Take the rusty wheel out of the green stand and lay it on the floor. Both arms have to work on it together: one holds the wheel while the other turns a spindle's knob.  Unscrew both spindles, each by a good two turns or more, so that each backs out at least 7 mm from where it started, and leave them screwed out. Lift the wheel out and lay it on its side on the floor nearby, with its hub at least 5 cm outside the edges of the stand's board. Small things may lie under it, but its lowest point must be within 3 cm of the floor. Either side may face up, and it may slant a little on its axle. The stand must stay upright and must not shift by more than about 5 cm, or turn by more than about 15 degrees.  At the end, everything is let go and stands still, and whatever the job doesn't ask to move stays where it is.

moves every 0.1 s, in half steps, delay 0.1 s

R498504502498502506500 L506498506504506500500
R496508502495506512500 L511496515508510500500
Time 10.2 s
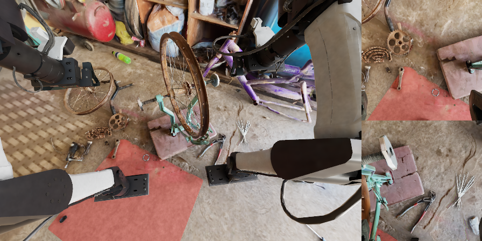C559 R555574341496589545599500510098 L418568324497587549600500507098

R490518506491512530500 L526492533520524501495
R484526509486518545500 L542486548532538504495
R479532511479524559500 L557476559542548504494
R471532511477526567500 L563462567552554505500
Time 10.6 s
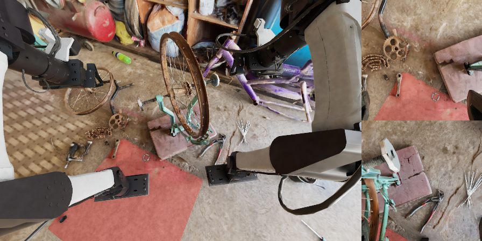C559 R555577342486590542599514502098 L422570328503584555600500494092

R468528508476526573500 L567454571556556505494
R464524504476526575500 L567454573558558507495
R464520504476526575500 L571452574558560507493
R462516506476526575500 L573450572560560507495
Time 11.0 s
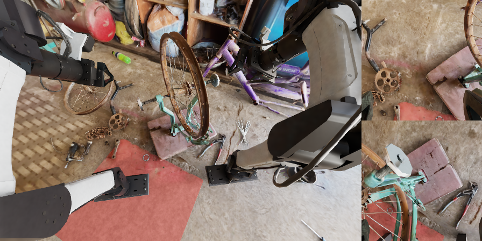C559 R553582344464586536589544484098 L431569337518571568595505470085

R464514508474528577500 L573446570562560507493
R465512512474528577500 L575444566562560507500
R467510516476530577500 L577442562564560507494
R469508521478532577500 L577442560564560507500
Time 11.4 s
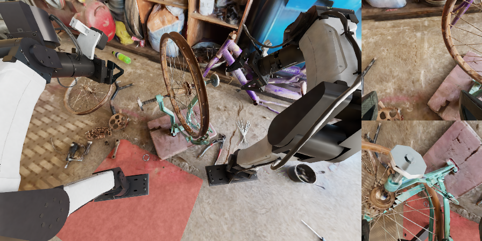C559 R549586345442575533566566465098 L440566346536554576584516449077

R471506523478534577500 L577452558562560507493
R473506529478536577500 L577456556562560509495
R476508533478536577500 L578458552562560509493
R480510533478536577500 L578456546564560507500
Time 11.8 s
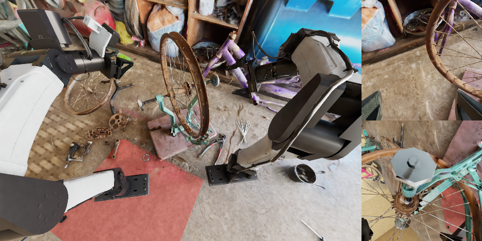C559 R544590347427557536533577446098 L450564355555537575568532434069

R484510533478536575495 L578456540564560507494
R488510533480534575495 L578458536564560507500
R492502532483528569500 L579460530564560507494
R497490528487524563500 L577462526564558507495
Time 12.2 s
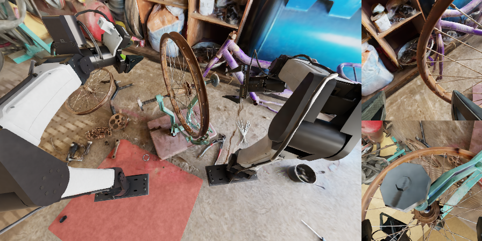C559 R541598350418538544496571430094 L460563363573521565549550429062

R501480528489518558500 L575462522566558505493
R501482526489512554500 L573460518568558505500
R501480524490506548500 L564456511562550505500
R503482522490502544500 L552456503556542505500
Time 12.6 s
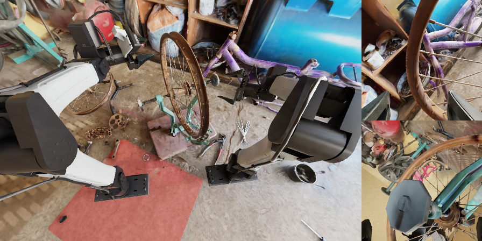C559 R540600354416522550471560425094 L470564369587509548530567433056

R501484518492500536500 L534458492542530504500
R501490514492496532500 L521464489530518503500
R500488508495496522500 L510472490518512501500
R500484504499494514500 L506478494512508501500
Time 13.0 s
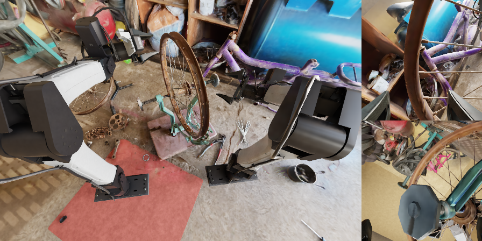C559 R541600357415512551461550423094 L473561368591504540523577440056

R498486500502494508500 L506482496510506500500
R496490496502494506500 L506484498506504500500
R496492496504494504500 L504488498504504500500
R496492496504496504500 L504496500
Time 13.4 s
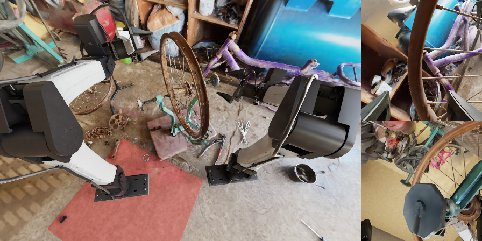C559 R541599357414510550461549422094 L474559368592502538522579443056

R498494498
L502504502
hold
R500504498
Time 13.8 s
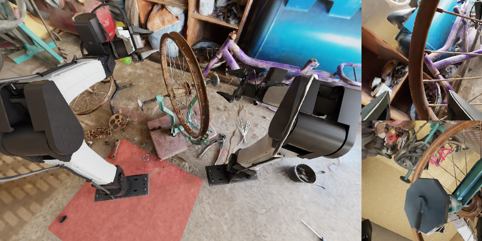C559 R540597357413508549461551423094 L474559368593502537521579442056

R500506498
R500504498
hold
hold
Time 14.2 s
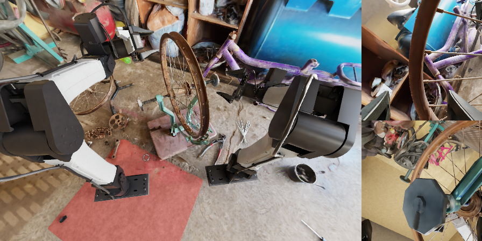C559 R540598356413508549461550423094 L474559368593502537521579443056

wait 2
R486500507500494500494 L522496503
R473500513502488500494 L542494506
R475500513502488500500 L540494508
R469492519506484500494 L535500516498496500495
